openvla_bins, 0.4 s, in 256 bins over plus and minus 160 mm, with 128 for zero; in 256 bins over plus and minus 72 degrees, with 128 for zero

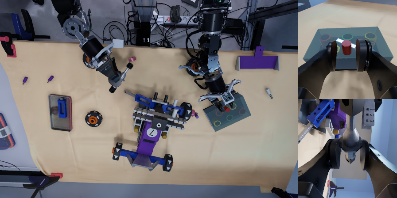R -100 -60 543, 61 76 24, 3 28 -96, 30. L 307 34 649, 50 79 34, -86 46 20, 29. Camera 679, -2 34 -94

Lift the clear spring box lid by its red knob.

128 128 128 128 128 128 0 131 133 131 128 128 128 0
